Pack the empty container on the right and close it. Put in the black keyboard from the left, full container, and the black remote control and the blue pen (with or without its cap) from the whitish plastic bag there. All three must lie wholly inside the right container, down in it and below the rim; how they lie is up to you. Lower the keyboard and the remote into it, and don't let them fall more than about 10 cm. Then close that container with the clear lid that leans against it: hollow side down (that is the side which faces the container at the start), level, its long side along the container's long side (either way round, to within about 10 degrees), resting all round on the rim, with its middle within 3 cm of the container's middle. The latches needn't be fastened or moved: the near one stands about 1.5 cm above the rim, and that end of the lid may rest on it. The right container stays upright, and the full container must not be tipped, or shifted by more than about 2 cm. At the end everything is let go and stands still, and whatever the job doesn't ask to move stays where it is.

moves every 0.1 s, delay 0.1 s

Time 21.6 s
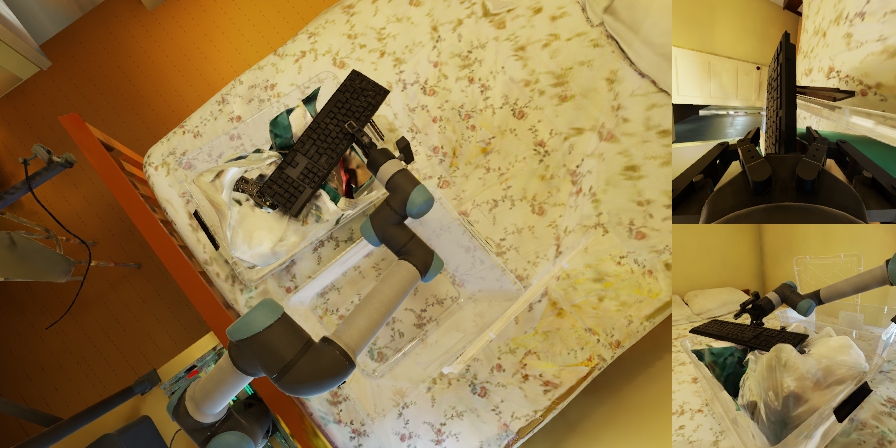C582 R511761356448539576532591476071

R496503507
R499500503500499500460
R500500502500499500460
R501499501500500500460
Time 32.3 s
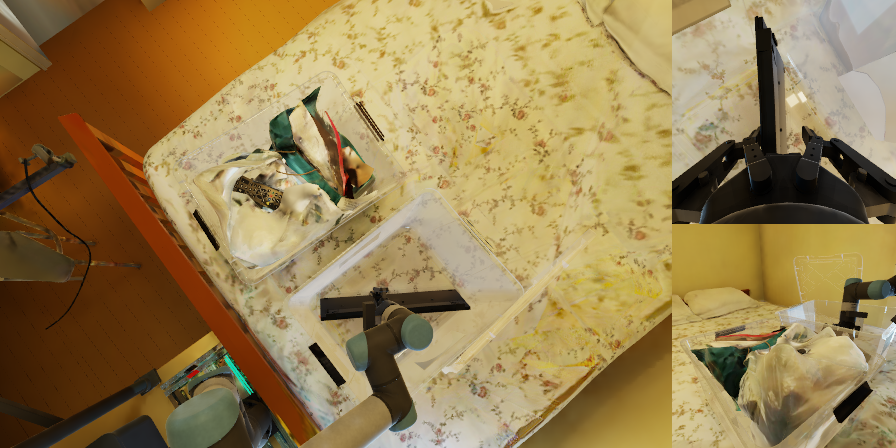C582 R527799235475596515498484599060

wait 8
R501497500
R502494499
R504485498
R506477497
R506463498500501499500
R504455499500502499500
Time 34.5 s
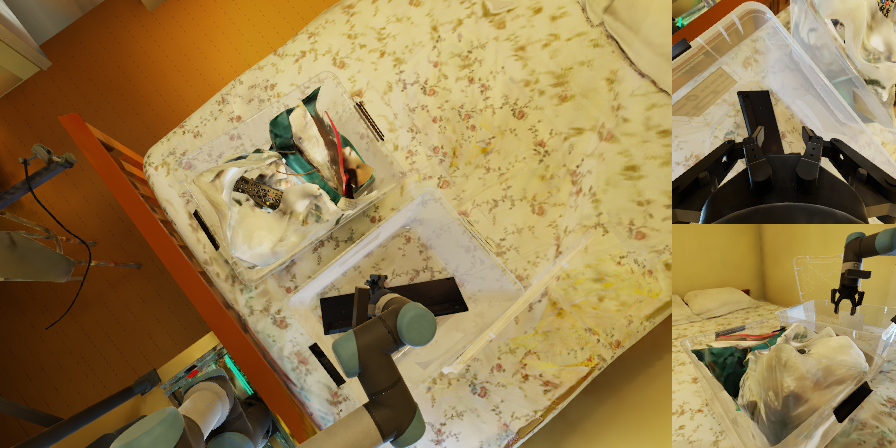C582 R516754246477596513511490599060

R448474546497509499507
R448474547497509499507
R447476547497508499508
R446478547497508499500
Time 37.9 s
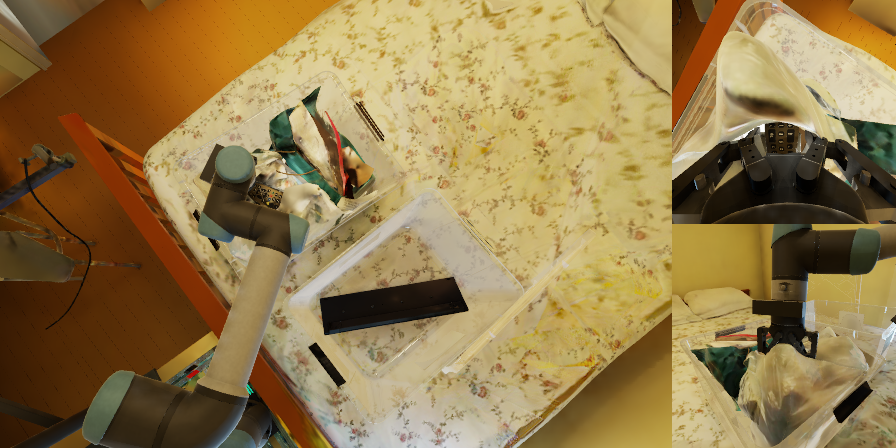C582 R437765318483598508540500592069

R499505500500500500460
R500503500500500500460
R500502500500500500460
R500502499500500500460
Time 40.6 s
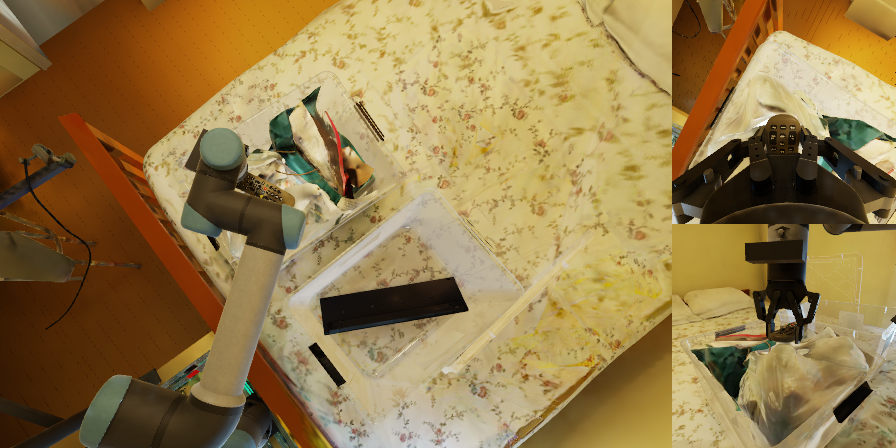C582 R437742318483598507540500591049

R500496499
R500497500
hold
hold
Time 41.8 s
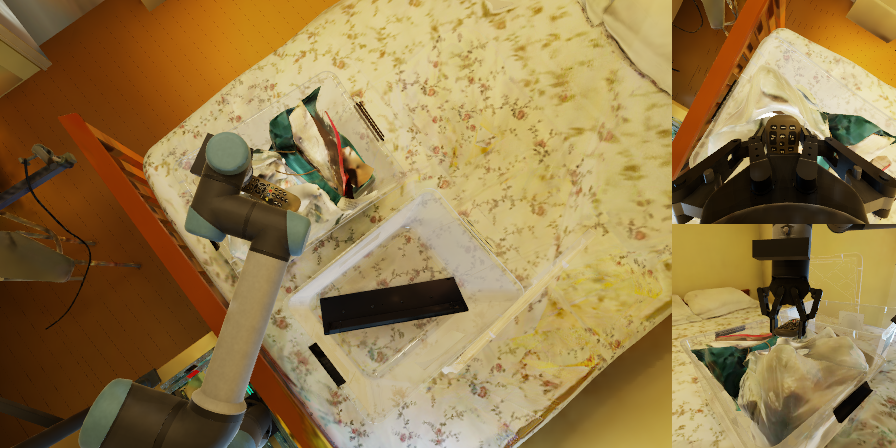C582 R444741314484598507535499594049

R557501464499486497490
R564501460499485497490
R564501460498484497490
R565502460498484497490
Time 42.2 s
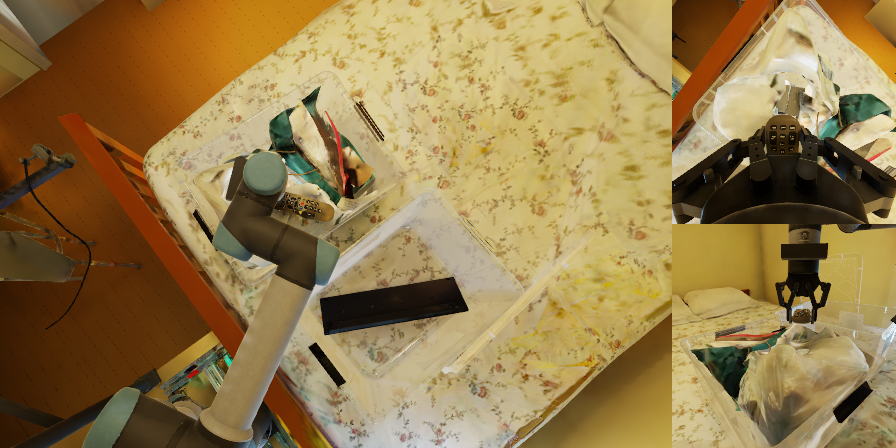C582 R465741300487599503517499599049

R564502460498484497490
R564503460499485497490
R564504460499485497490
R564508460499486497490
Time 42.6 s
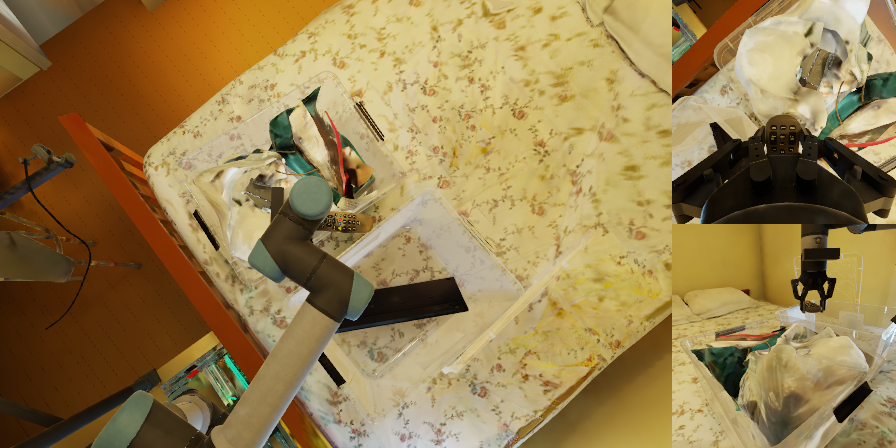C582 R488741286491600499498500600049

R564510460499486498490
R563512460499487498490
R564512461499487498490
R562514462499488497490
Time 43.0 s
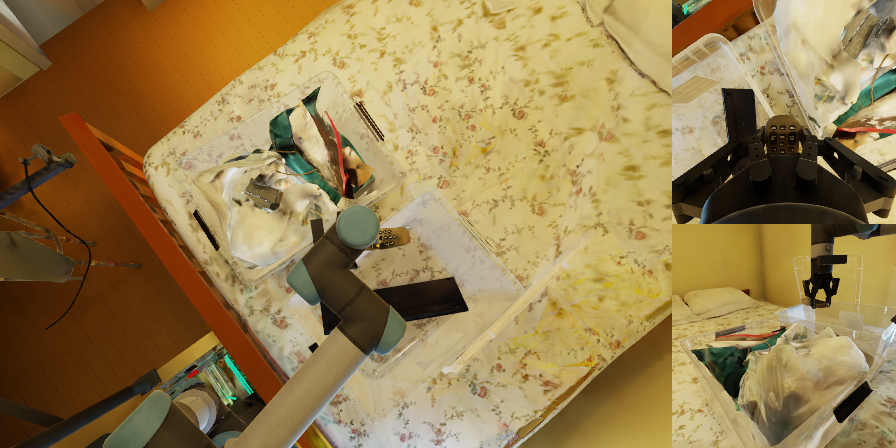C582 R510744272494600497481502598049

R561516464499488497490
R550527470499490498490
R543536476499492499490
R527551487499495500490
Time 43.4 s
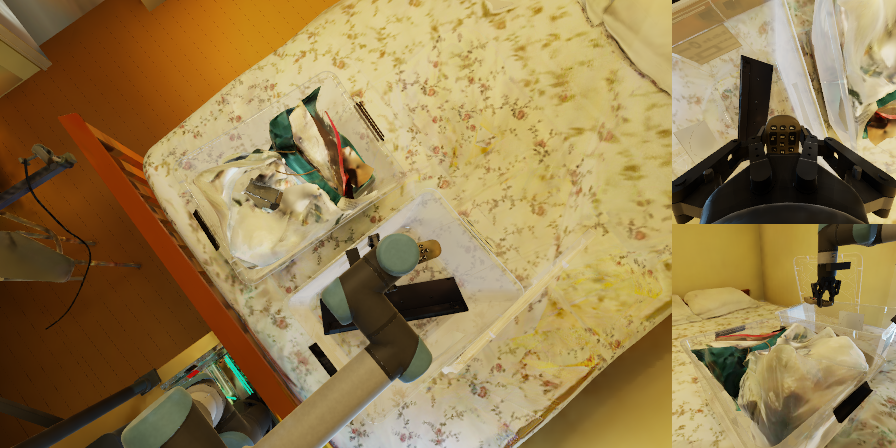C582 R529751261498600496468503595049

R519560493
R509569500
R507572501
R505574502
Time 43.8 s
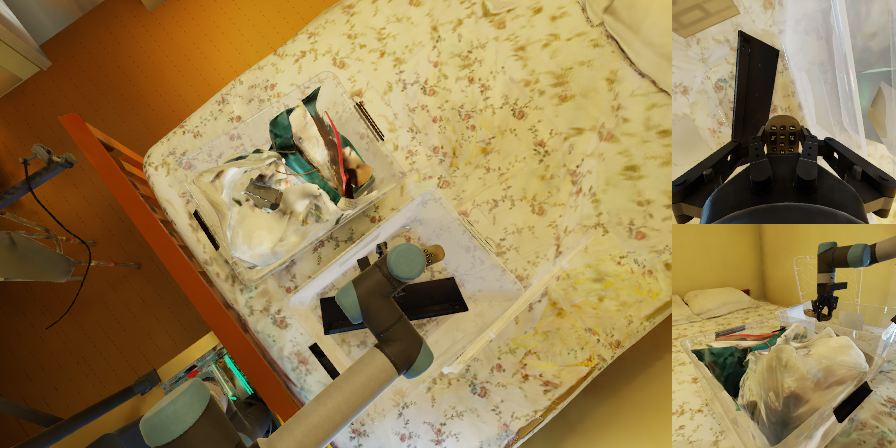C582 R534773260499600495466504594049

R505574502
R504573502
R504571502
R503564501
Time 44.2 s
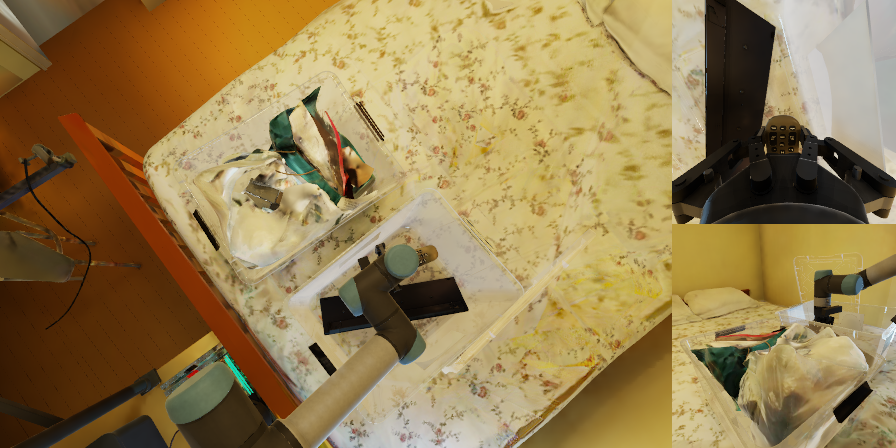C582 R536797261499600495466504594049

R502557500
R501544500
R500537499
R500527499
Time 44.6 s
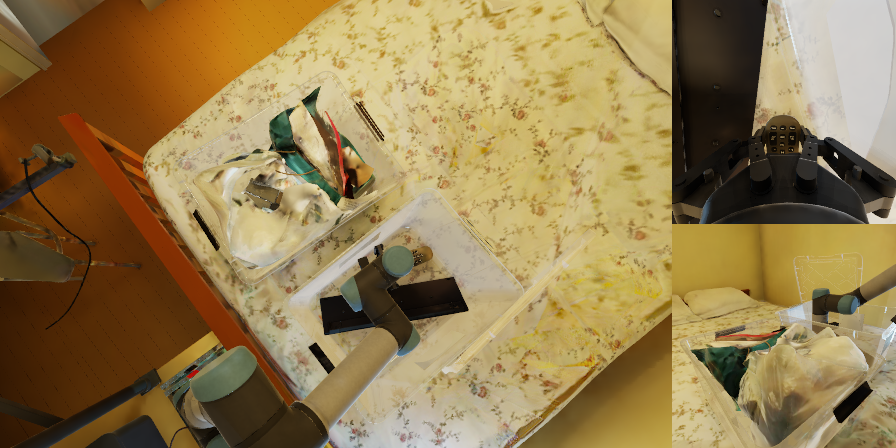C582 R537813262499600495466504594049

R499523498
R499516498
R499513498
R499508498500500500516
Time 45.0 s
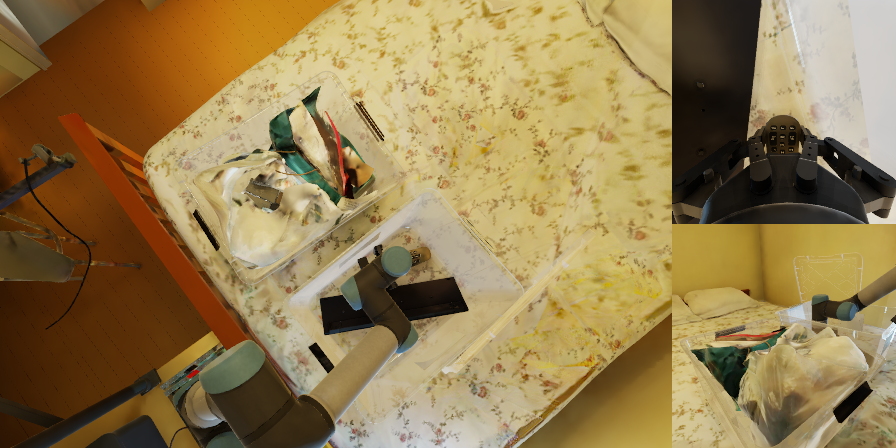C582 R537818262499600495466504594049

R499507498500500500516
R499505498499500501516
R499504498499500501510
R499504498
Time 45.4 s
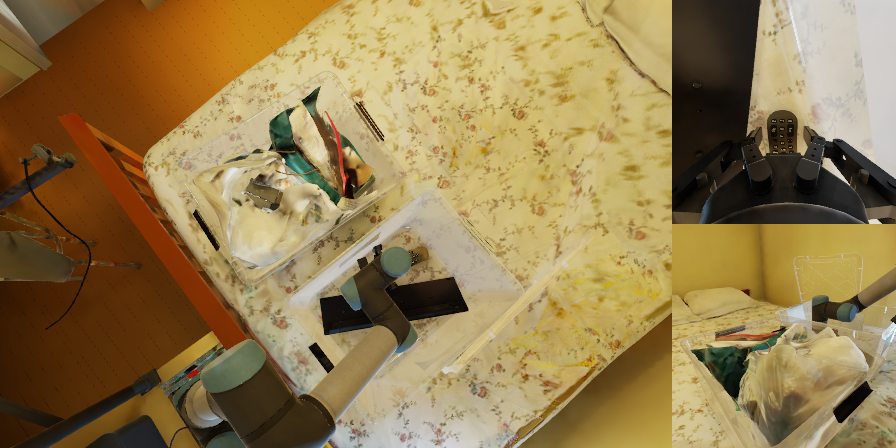C582 R537819262498600495466504594064

R499505498
R500503499
hold
hold
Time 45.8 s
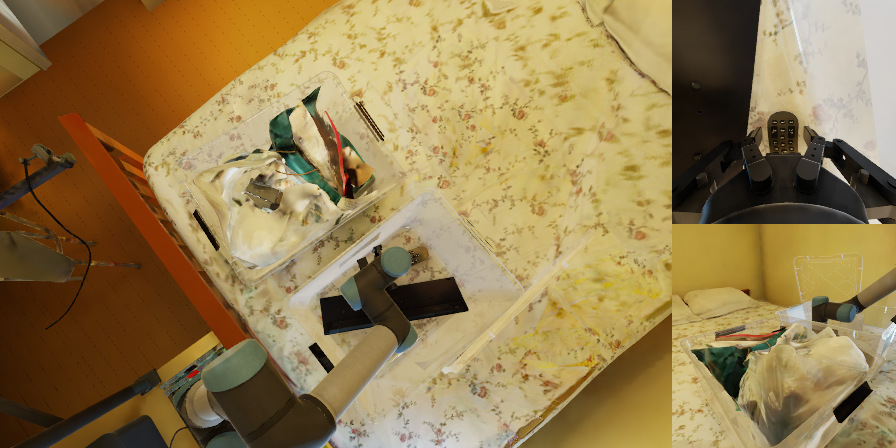C582 R536820261498600495466504594064

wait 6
R500497501
R500493501
R500483501
R500474502
R500458503500501499500
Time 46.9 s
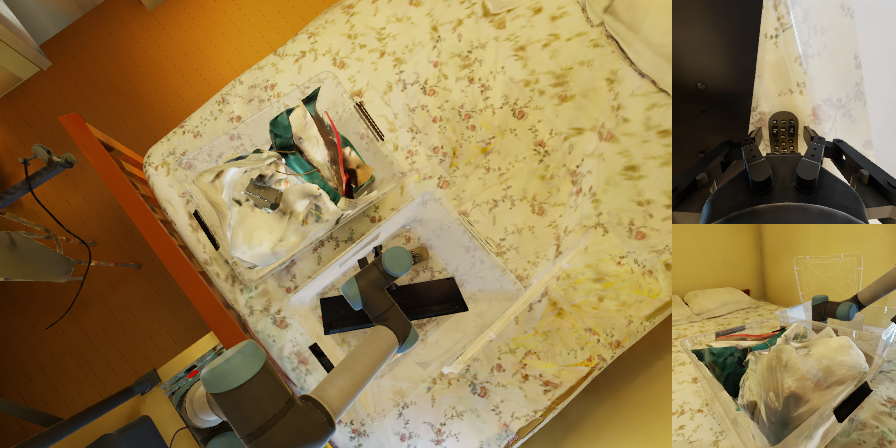C582 R536816261498600494466504594064

R499448504500502500500
R498434505500504500500
R496429506500505500500
R496424506499506500500
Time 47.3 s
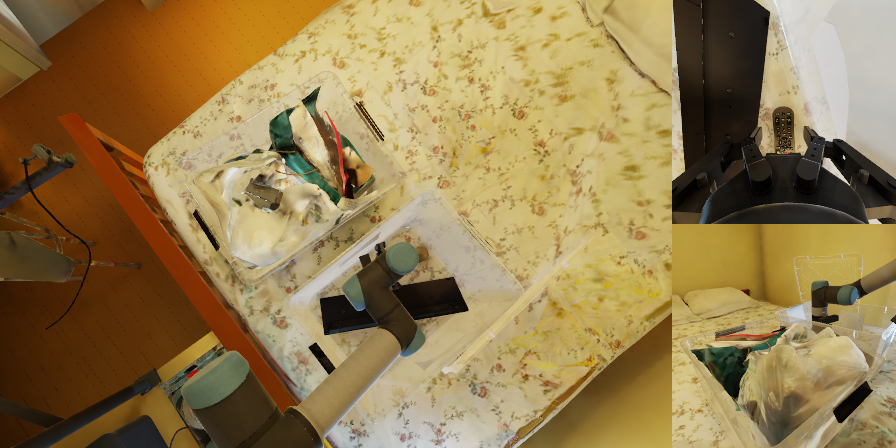C582 R536796262497600494470505595064

R495423506499506500500
R494422507499507500500
R491424508499507500500
R481432513498510501492
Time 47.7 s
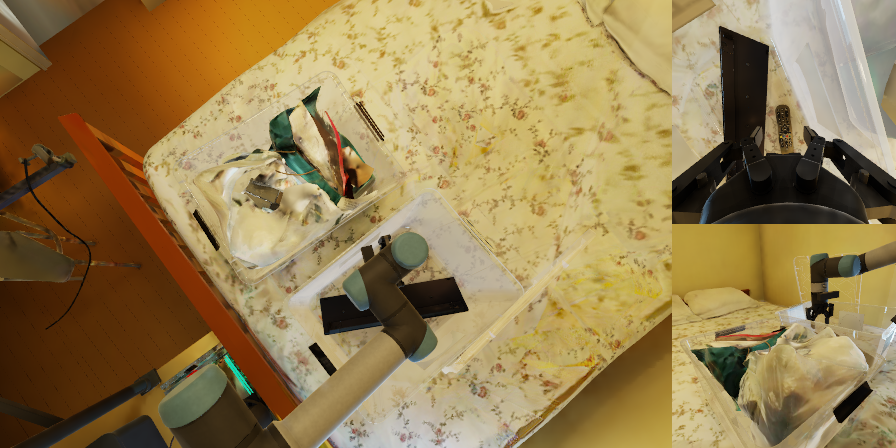C582 R534770264495600492478507597064

R473439516498512501492
R458450523497516501482
R450456526496518502489
R441464531496519502479
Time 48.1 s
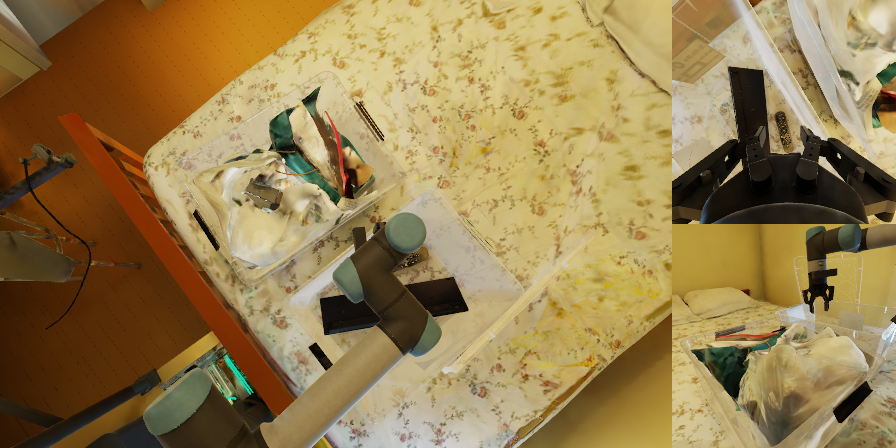C582 R522751271491599489496511599045

R440468532496520503488
R437478533496518502483
R436485533496517503493
R435497534497514502493
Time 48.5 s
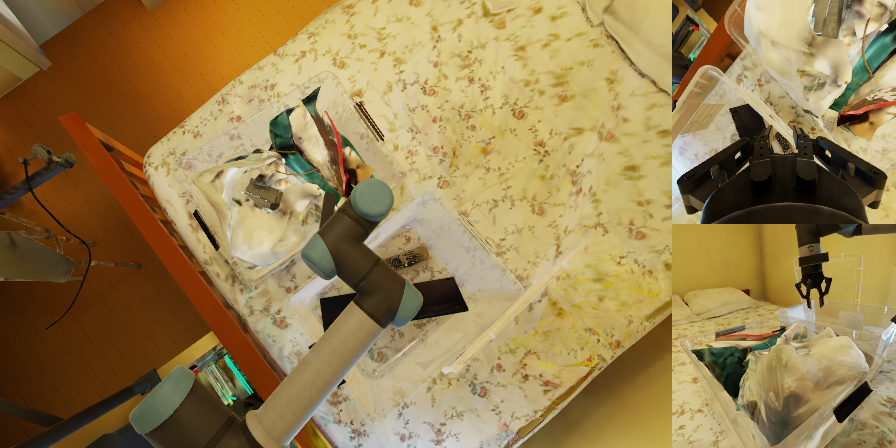C582 R500742283485598486518516597027

R434503535497513502500
R433509535497512501500
R434510535497511501500
R442511531498510501500
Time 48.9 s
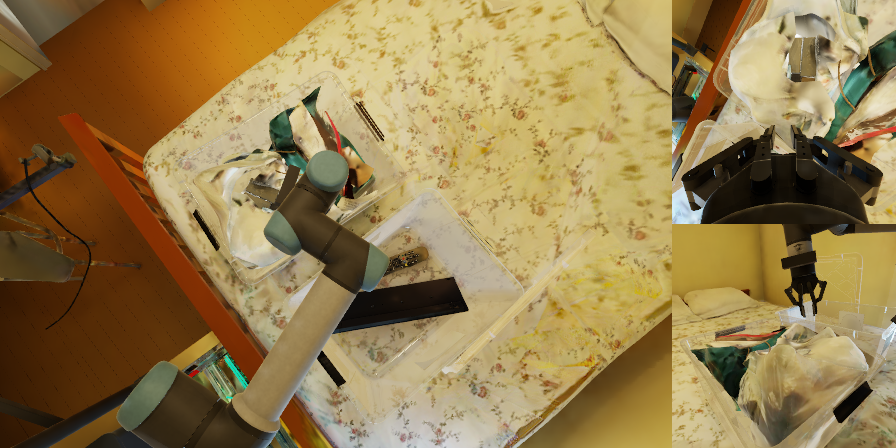C582 R477744295481597485533521592026

R450509527499508502500
R466506518499506501500
R476504513500504501500
R489502506
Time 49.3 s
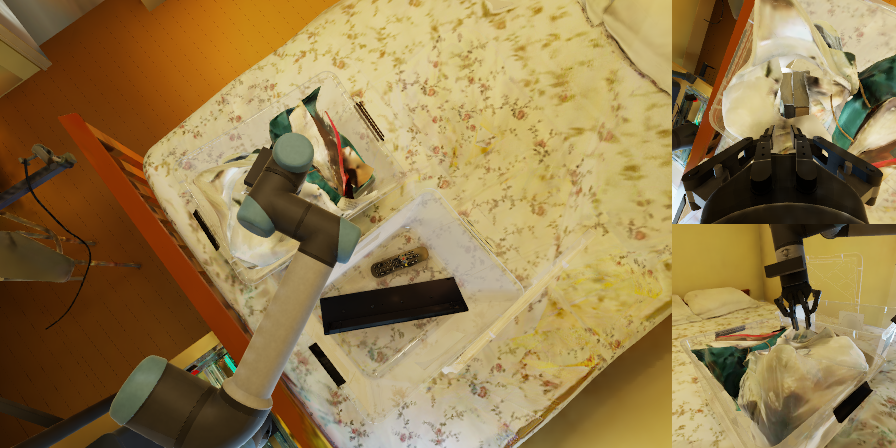C582 R463747303478596485540523589026

R494501503
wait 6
R499503500
R498506499
R496515497499499499500
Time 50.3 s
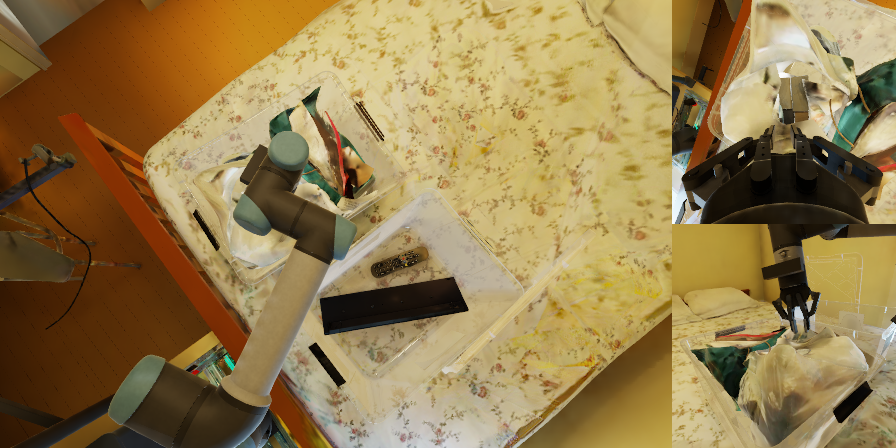C582 R461749303477596486541522589026

R494521495
R492528494
R491531494
R492530494
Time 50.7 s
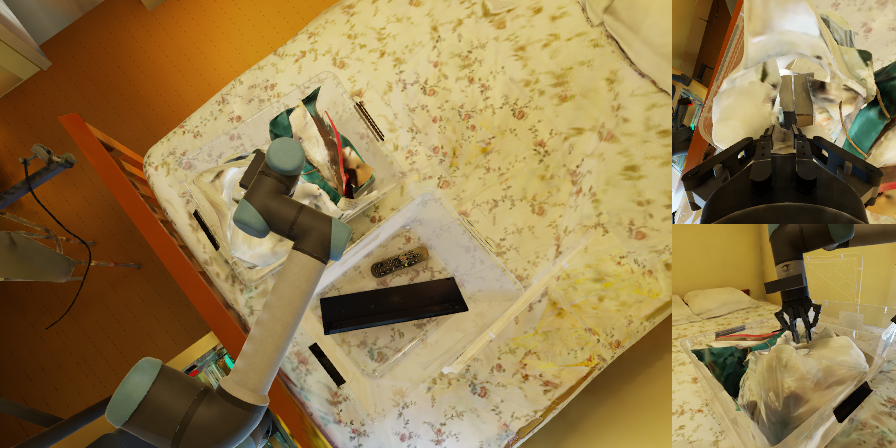C582 R459759302478596485540523589026

R493527495
R495519496
R496514497
R498506498
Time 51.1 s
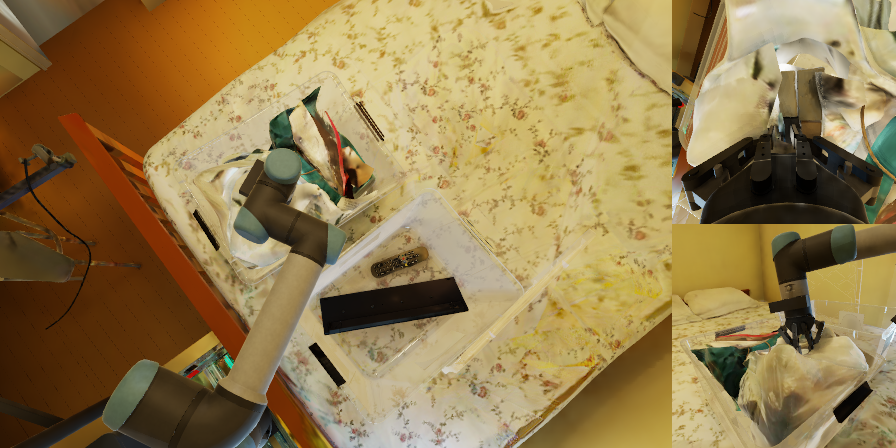C582 R457767300478596485540523589026

R499502499
hold
R499498500
R499498500501500500475
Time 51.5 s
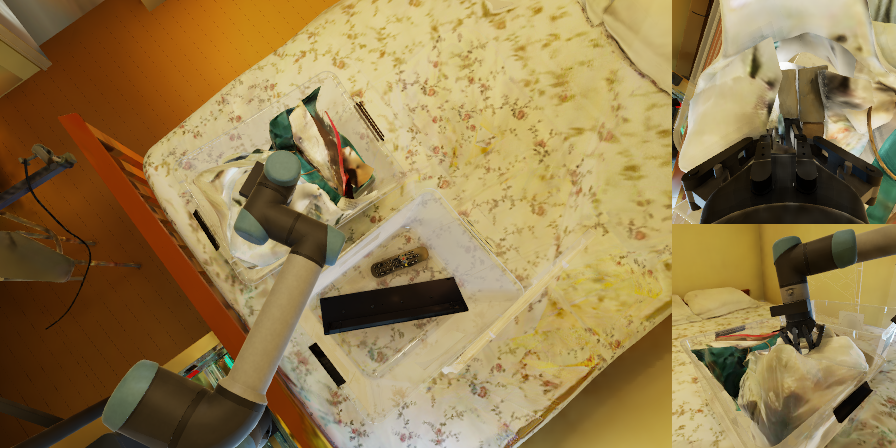C582 R457769300478596485540523589026

R499498500501500500475
R500498500500500500477
R501499500500500500485
R501499500500500500485
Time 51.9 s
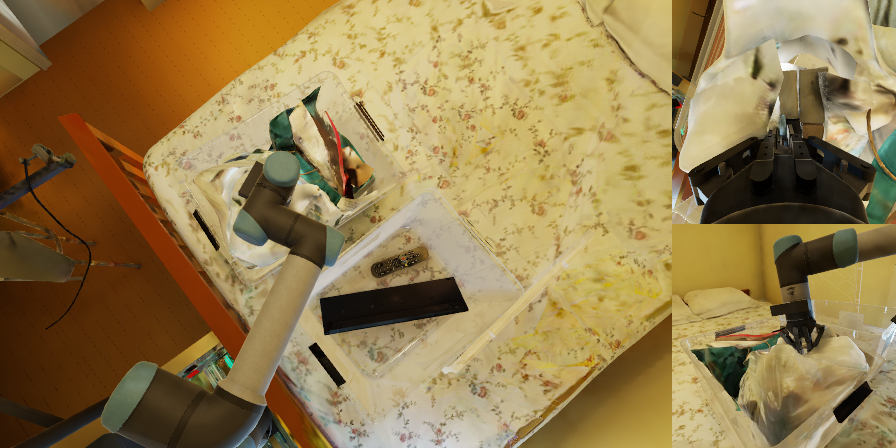C582 R456768300478596485540523589015

R500500500500500500485
hold
hold
hold
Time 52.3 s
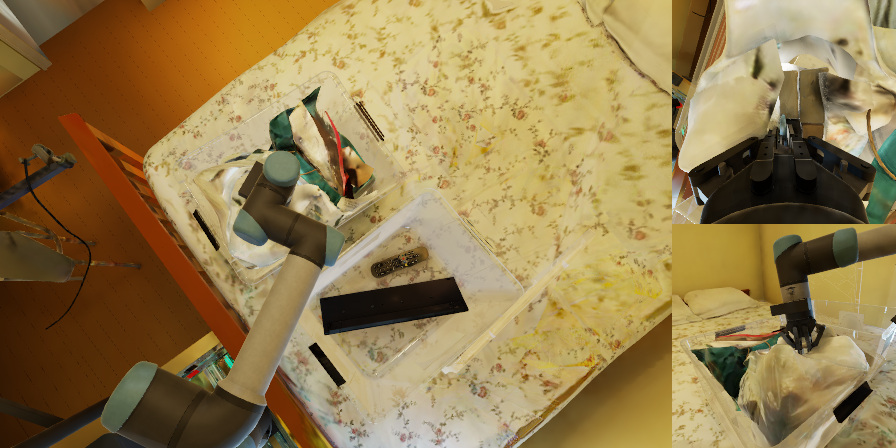C582 R456768300478596485540523589015

hold
R501499500
R501497500
R500491500
R500486500
R500476500
R500468500
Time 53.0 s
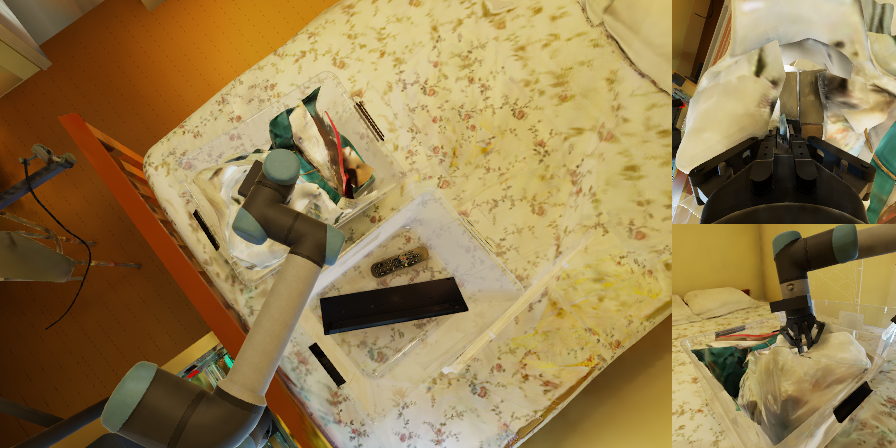C582 R456764300478596484540524589015

R500458500
R500454500
R500457500
R500463500
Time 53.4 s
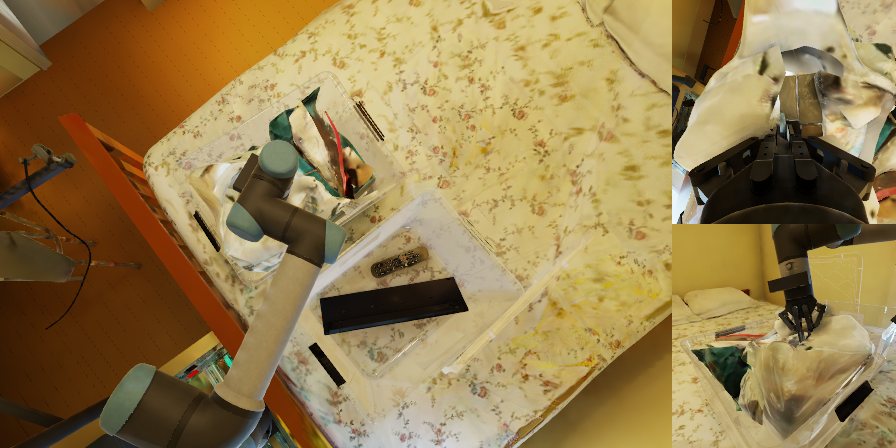C582 R457750300478596484540524589014

R500474500
R500480499
R500489499
R500493499
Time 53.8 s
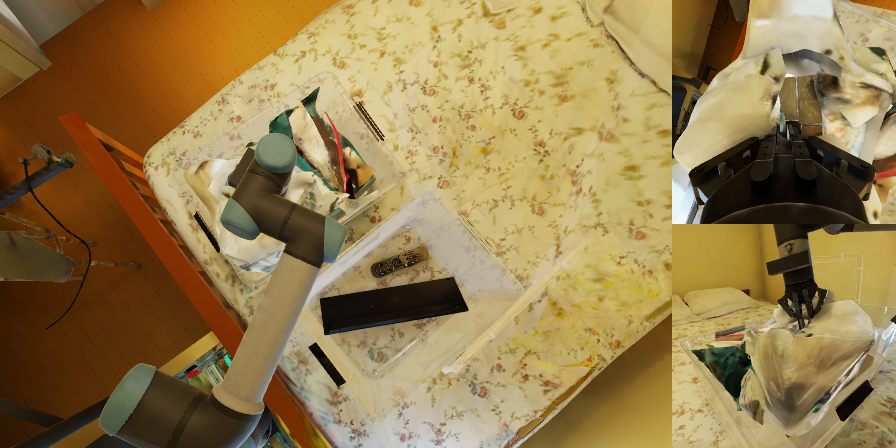C582 R456744300478596484540524589014

R500496500
R500496500
R500496500
R500497499
R500498500
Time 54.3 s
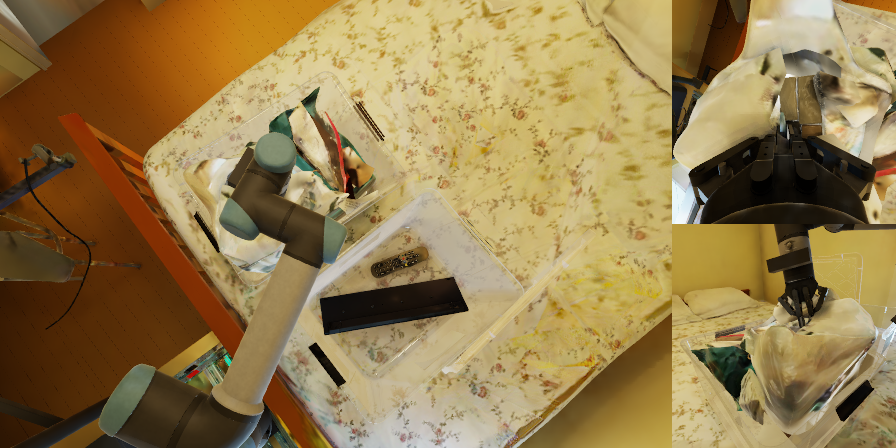C582 R456743300478596485540523589014

hold
hold
hold
hold
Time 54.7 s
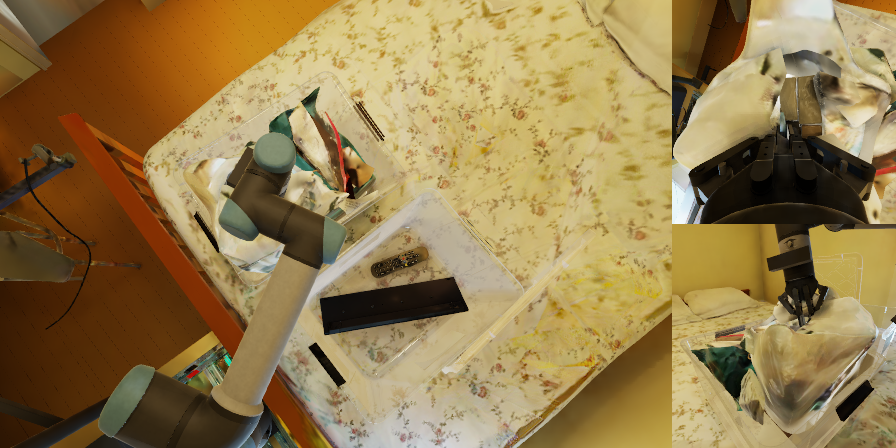C582 R456743300478596485540523589014

R500501499
R500502499501500501490
R500505499502501503490
R500507500503501505490
R501510499504501507490
R501512499505501508490
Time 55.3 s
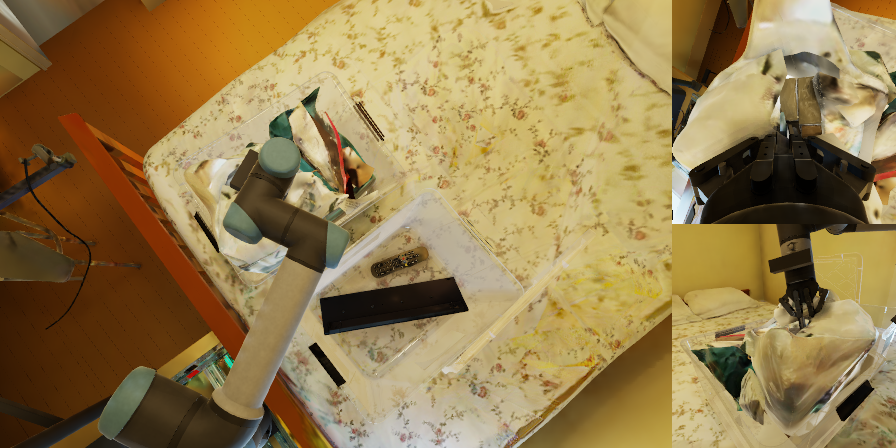C582 R456745300473596488540522589014

R502514498506501508490
R502514498506501508490
R502513498506501508490
R502513499505501509490
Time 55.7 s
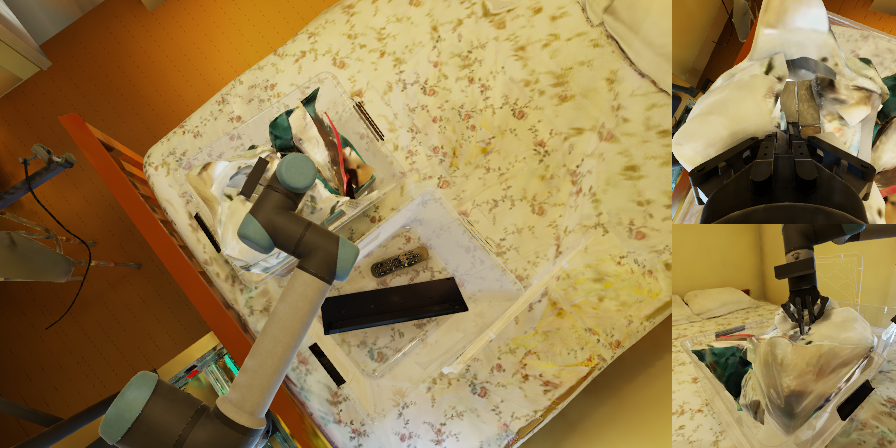C582 R457750299463593495539520590014

R501511499505501508490
R501510499504501506490
R501507499503500504490
R501505499502500503490
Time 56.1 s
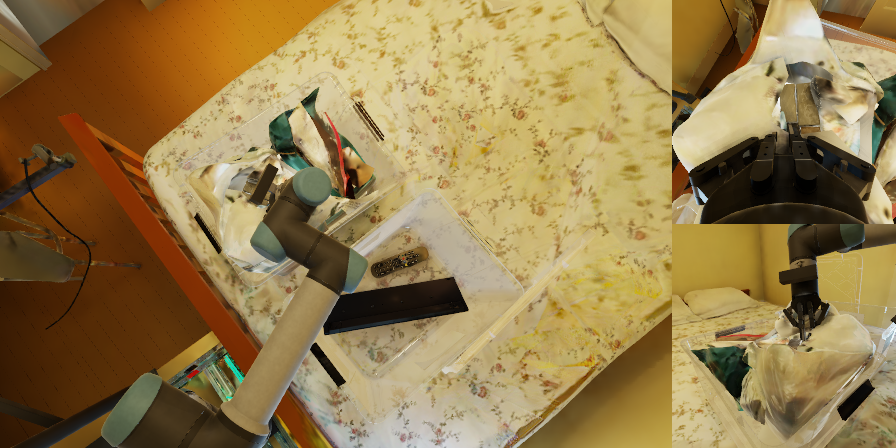C582 R457754299456590501538518591014

R501502499
R500502499
hold
hold
